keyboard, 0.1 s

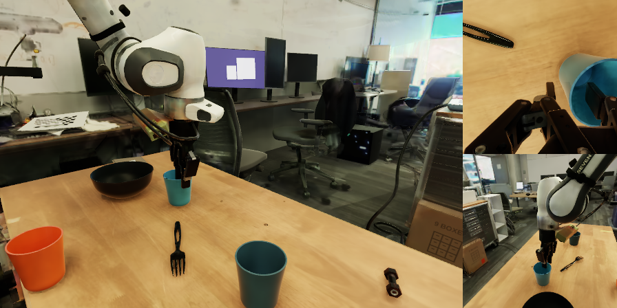R -123 270 622, -9 99 10, -52 -13 85, 35. Camera 351, 0 31 95, 100 -1 0

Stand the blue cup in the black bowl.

> x1
